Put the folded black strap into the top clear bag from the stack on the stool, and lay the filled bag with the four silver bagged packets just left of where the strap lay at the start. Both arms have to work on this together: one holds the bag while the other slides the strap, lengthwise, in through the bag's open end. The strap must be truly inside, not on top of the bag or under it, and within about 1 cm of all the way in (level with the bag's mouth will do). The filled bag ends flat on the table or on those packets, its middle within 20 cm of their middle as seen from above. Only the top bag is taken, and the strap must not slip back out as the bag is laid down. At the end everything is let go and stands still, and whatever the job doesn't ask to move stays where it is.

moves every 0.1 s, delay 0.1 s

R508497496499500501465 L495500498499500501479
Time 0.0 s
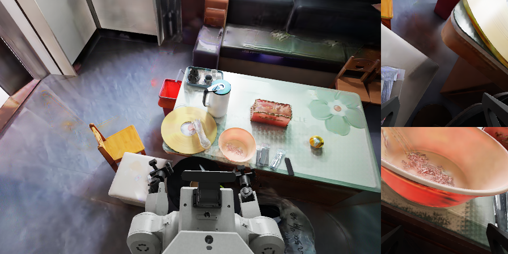C557 R581838393505537593595468507089e587825233 L457842392505564577586459529089e463830245

R516494492498501502465 L491502495497500502479
R531490485497501503479 L483505491495500504489e468499495
R539487481496501505500 L477507489494500505500e457498493
R552487478495502505500 L472512485493502508500e452496491
R557488478495502506500 L469516483492501509500
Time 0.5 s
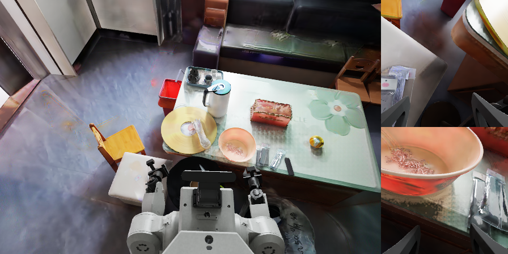C557 R597833385503542591597476508053e592821229 L449843390500568573590468531067e453830245

R561492482495501506500 L472523482490501508500
R562496485494501507500 L479527483490501507500e461492493
R563500490494501506500 L483532485491501508500e456490493
R565504493494502506500 L482534485491501509500e457489494
R566507497494502506500 L484537485491501508500
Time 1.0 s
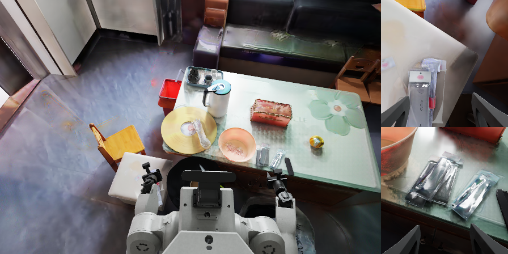C557 R628829378499549587599489508053e604815226 L438855384489577563593486533067e438827243

R567508500495502506500 L490536488492501506500
R560509503496501505500 L496534489493501505500
R553507505497501504500 L496530491494500505500e486496501
R540506505497501503500 L497523493496500504500e485496502
R532505505498501502500 L496518494496500503500
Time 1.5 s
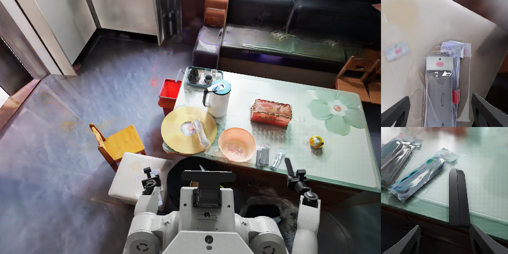C557 R656834377496556583600498507053e616812231 L436869379482581555594498533067e431825242

R520503504 L496512496497499501500
R513501504 L500509497
R506500502 L501506497e495498500
R503500501 L501505497e495498499
R502499501 L501504497
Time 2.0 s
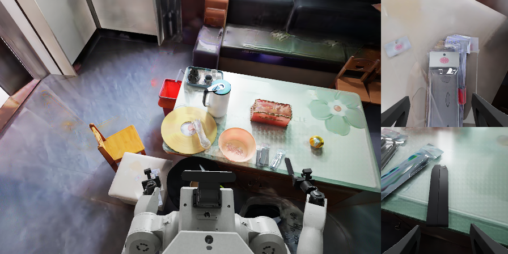C557 R661835378495557582600498507053e620811234 L435872379482582554594499533067e428825243

R502499501 L498503498
R502499501 L499503497
L499503497
L499502498
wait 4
R496508505 L500510504495500499500
R491516511500501501500 L500519509490499497500
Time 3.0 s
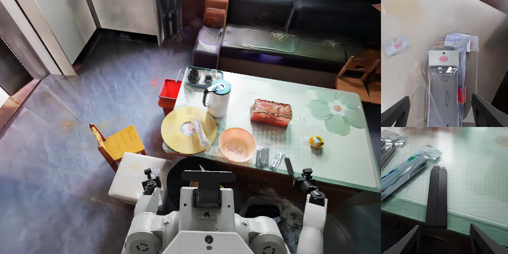C557 R662835378495556583600498506053e620812235 L434874378481584551594501534067e428826245

R489519513 L499520514490499496500
R490516511 L501515515493499496500e503509527
R497512508 L500512511496500498500e492503518
R500511508 L498511508
R500508506 L498508505
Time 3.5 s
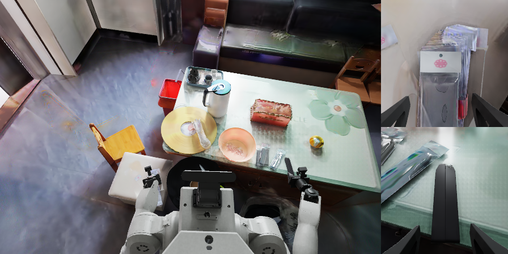C557 R658842384495555583600500506053e619814238 L434883384484590540594501535067e429829254

R499506504 L500506504
R500503501 L501503502e489497503
R500502500 L501500502e490497502
hold
L499499501
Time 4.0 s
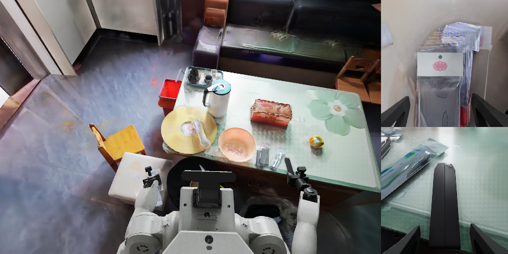C557 R658843385495555583600500506053e619815240 L434885384485590540594501535067e426828255

hold
hold
hold
hold
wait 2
R500500500499500500468 L500500500500500500468
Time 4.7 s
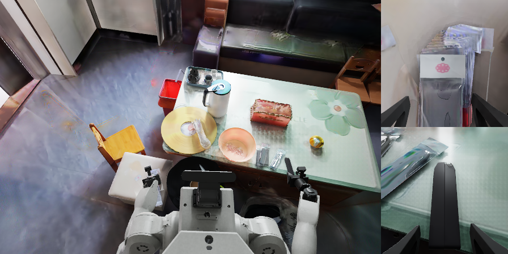C557 R658844385495556583600500506053e619815240 L434884384485590540594501535067e426828256

R500500500500500500468 L500500500500500500468
R500500500500500500481 L500500500500500500481
R500500500500500500493 L500500500500500500493
R500500500500500500493 L500500500500500500493
R500500500500500500493 L500500500500500500493
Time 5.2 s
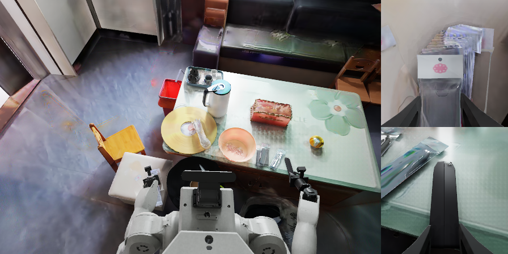C557 R658844385495556583600500506029e619814239 L434884384485590540594501535042e426828255

R499492501500498496490 L500491500502499496490
R497484501501496492490 L500482501503498493490
R492471501502493486490 L500467502505496487490
R487463500502491483490 L503459501507495483504e488493489
R480458499504488479490 L508451503509494480500e485491488
R474456498506487476490 L507447505510495479490
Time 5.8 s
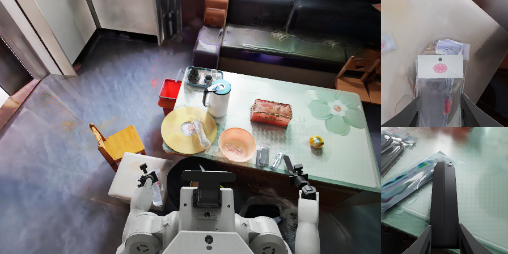C557 R654830386499554584595475517029e624809235 L437868386505587548588473540042e426827252

R465462493506486476490 L504445510512493479490
R460467491507486476490 L515449511513493477490e498496491
R454473490508487477490e499487478 L523454512514494476504e493495492
R451476489509487477490e492492480 L517457511513494479500
R445481488510488479490 L514459514513492481490
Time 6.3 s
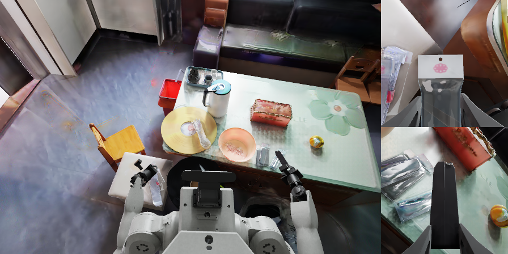C557 R634813383501542591568433530029e628800226 L441842392528567568564434539042e426826249

R445483486511488479490 L524460516515493478490e518505498
R441488486512488479490e485497480 L530462518516494477490e522506499
R439489487513488479490e482502483 L526465517515494480490
R438490488515489482490 L527468518516493480490
R438491489515489481490 L533468519517493479490
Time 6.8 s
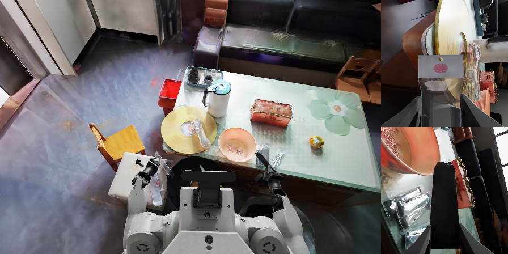C557 R604806378494520598530407521029e623799218 L455823400539532586529407522042e439829248

R438496490515489481490e493503497 L534473519517493480490
R436497492516489481490e492509503 L533475519517492480490
R438497495518491483490 L536479518517493481490
R440496498519491483490 L538480518518493481490
R443498503520492483490 L539483517518493482490e528502512
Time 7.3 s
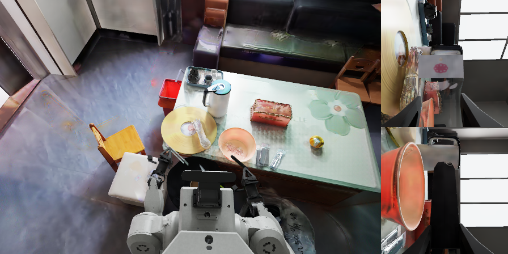C557 R569804374478495597494400494029e620802220 L473809409532489594493401490042e462832252

R445500506520492483490 L539486517518493482490e519502515
R453499509519494485490e497524533 L536490513516495487490
R461498511517495488490 L527493512514494489504
R472498511514497490490 L525494509512496490500e504503517
R479498511511498492490 L524496507509497492490e491505516
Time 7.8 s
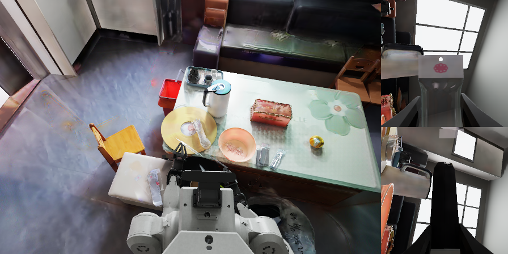C557 R545804377462474589471412462029e618811232 L492802414514456588470413461042e473833258

R487497508507499496490 L511499505505499497490
R492499505504500498490 L499501504503498498490
R498499503 Le487502505
L500502501500500499504e486502503
L501501500500501501490
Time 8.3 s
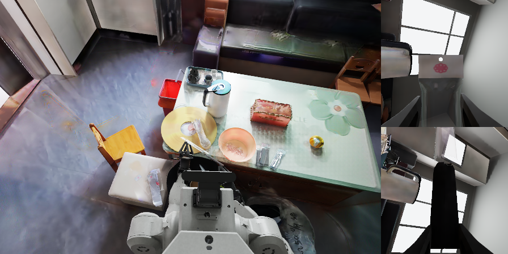C557 R542804379460470587467416456029e617815237 L496801415512450586467416456042e471834262

L496501501500500501493
L498501500500500500493
L499501500500500500493
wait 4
R498499502
R497497504
R496496506
